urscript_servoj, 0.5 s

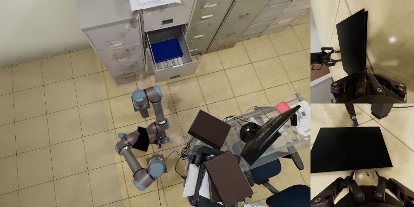R joints 207 36 46 -151 -99 -26, -254 9 13, 30 -24 -92, -59 -81 2, 68. L joints 4 51 30 -162 -136 32, -28 -99 22, -73 5 -68, 62 -37 -69, 0. Camera 39 -107 2306, 6 23 -97, 97 -26 0
servoj([3.6050, 0.6320, 0.8042, -2.6345, -1.7333, -0.4472]) # right
rq_move(56) # right
servoj([0.0679, 0.8828, 0.5282, -2.8243, -2.3739, 0.5583]) # left
rq_move(255) # left

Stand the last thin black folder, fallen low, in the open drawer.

servoj([3.5897, 0.6384, 0.8038, -2.6424, -1.7405, -0.4619]) # right
rq_move(57) # right
servoj([0.0632, 0.8837, 0.5349, -2.8364, -2.3746, 0.5520]) # left
